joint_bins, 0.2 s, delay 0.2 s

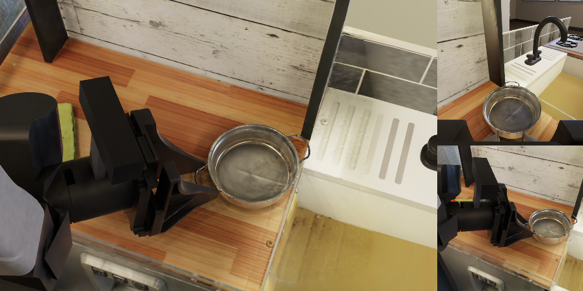R joints 17 99 10 59 62 27, 283 -61 25, 65 -73 -24, -74 -67 1, 32. Camera 15 -171 596, 48 16 -86, 32 -95 0

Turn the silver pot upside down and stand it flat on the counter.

128 110 132 100 129 133 75
